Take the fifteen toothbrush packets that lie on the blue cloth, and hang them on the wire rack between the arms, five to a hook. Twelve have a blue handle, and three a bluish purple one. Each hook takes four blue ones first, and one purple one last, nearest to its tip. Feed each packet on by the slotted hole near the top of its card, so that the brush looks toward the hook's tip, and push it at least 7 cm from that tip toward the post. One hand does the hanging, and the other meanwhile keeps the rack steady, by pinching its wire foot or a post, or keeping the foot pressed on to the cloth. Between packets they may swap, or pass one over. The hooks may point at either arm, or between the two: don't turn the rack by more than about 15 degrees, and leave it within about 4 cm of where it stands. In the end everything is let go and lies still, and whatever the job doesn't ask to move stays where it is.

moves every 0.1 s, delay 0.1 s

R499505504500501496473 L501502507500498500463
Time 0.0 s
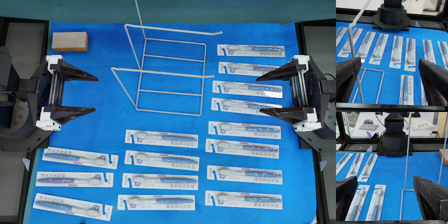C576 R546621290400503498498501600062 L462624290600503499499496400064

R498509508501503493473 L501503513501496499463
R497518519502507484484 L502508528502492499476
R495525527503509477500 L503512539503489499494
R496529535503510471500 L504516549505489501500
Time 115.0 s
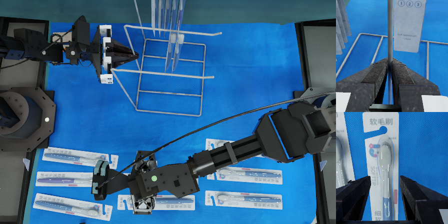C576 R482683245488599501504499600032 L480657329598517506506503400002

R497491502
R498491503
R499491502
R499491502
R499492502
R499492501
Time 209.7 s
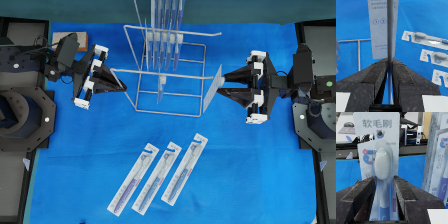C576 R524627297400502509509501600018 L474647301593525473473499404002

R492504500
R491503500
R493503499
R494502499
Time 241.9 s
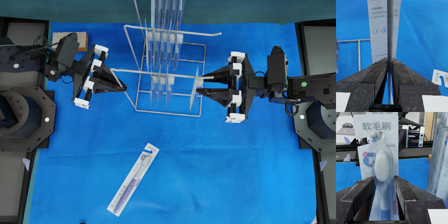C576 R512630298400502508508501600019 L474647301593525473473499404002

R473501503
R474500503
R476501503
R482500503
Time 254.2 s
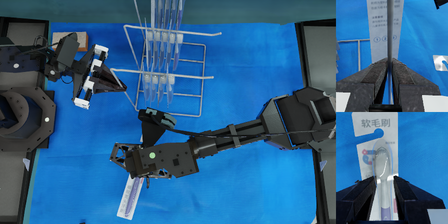C576 R484668259488599508597514481018 L474647301593525473473499404002

R526449511512467517490
R529455513512467516490
R531461515513467515490
R532466515514467515490
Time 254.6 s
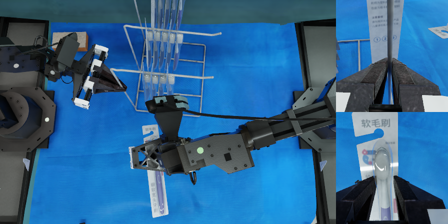C576 R494654265467594512592530526018 L474647301593525473473499404002

R524469520513468516490
R516470525512468517490
R508474525508471515490
R504478523503474513490
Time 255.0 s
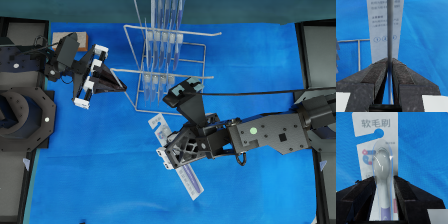C576 R501645272447585506566537565018 L474647301593525473473499404002

R512483514502475512490
R520485507502475513490
R527486506505477516490
R530487507507479519490
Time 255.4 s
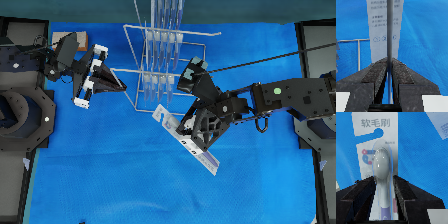C576 R508641276437577490534540585018 L474647301593525473473499404002

R533489517512485523490
R536492526516490526490
R535492537520499529490
R533493544521506529490
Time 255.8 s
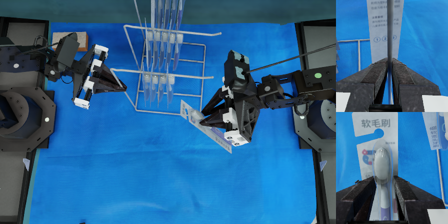C576 R520638284418556491508528596018 L474647301593525473473499404002

R531489541521508531490
R529485537521508531490
R523480523516506531490
R517476512513503530490
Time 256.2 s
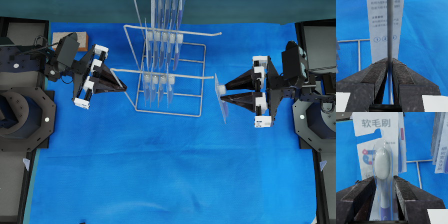C576 R531632297403521508510507599018 L474647301593525473473499404002

R497482503508500521490
R480487500504499512490
R476496500501499505490
R478496501
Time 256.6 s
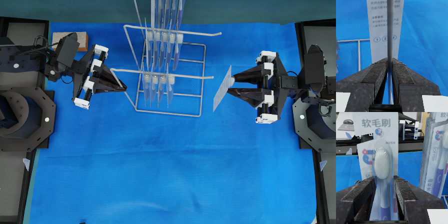C576 R528627297400502508508500600018 L474647301593525473473499404002

R486496501
R492496502
R494497501
R495497502
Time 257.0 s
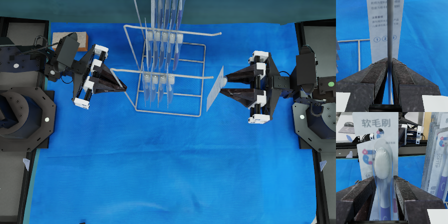C576 R526627297400502508508500600018 L474647301593525473473499404002

R495498502
R495497502
R496498501
R498499501
hold
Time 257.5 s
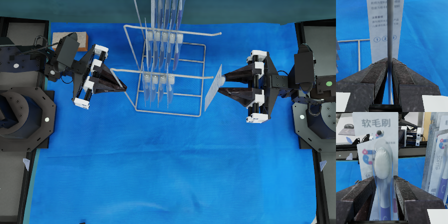C576 R525627297400501508508501600018 L474647301593525473473499404002

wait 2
R497502500
R493504500
R491503499
R491502499
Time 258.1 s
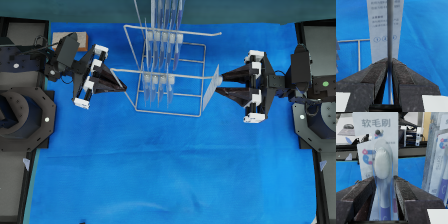C576 R523628298400501509509501600018 L474647301593525473473499404002

R493502499
R494502499
R497501499
R499502498
